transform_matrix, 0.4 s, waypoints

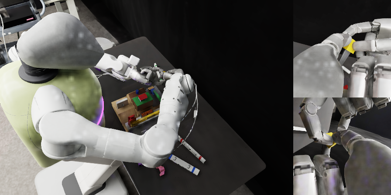R 525 9 234, -27 82 -51, -88 0 48, 11, tips -38 -83 195, -35 -101 194, -20 -74 103, 1 -77 96, 20 -84 87. L 521 8 236, 93 -27 25, -23 -95 -19, 16, tips -42 80 196, -41 105 196, -20 74 102, 0 76 96, 18 82 86. Camera 68 -598 1023, 30 52 -80, 86 -50 0
right matrix: -0.391 -0.879 -0.273 0.525 -0.574 0.001 0.819 0.009 -0.720 0.477 -0.505 0.234; gripper: 0.011; thumb: -0.038 -0.083 0.195; index: -0.035 -0.101 0.194; middle: -0.020 -0.074 0.103; ring: 0.001 -0.077 0.096; little: 0.020 -0.084 0.087
left matrix: -0.287 -0.230 0.930 0.521 -0.123 -0.954 -0.273 0.008 0.950 -0.192 0.245 0.236; gripper: 0.016; thumb: -0.042 0.080 0.196; index: -0.041 0.105 0.196; middle: -0.020 0.074 0.102; ring: 0.000 0.076 0.096; little: 0.018 0.082 0.086

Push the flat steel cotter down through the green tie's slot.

right gripper: 0.000
left matrix: -0.287 -0.230 0.930 0.522 -0.122 -0.954 -0.273 0.008 0.950 -0.192 0.246 0.236; gripper: 0.022; thumb: -0.044 0.078 0.197; index: -0.041 0.106 0.197
